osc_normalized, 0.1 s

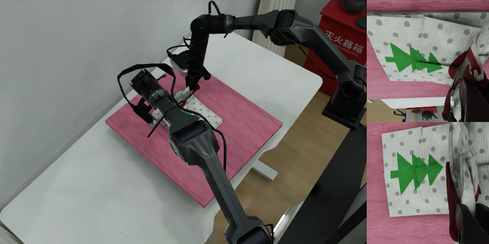R 454 -77 183, -8 37 -92, 96 -23 -18, 12. L 464 37 184, -3 -42 -91, 99 -14 4, 12. Camera -43 617 1222, 34 -44 -83, -80 -60 -1

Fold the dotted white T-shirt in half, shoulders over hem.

[0.007, 0.000, -0.002, 0.000, 0.000, 0.000, -0.05, 0.006, 0.001, -0.004, -0.001, 0.004, 0.000, -0.05]
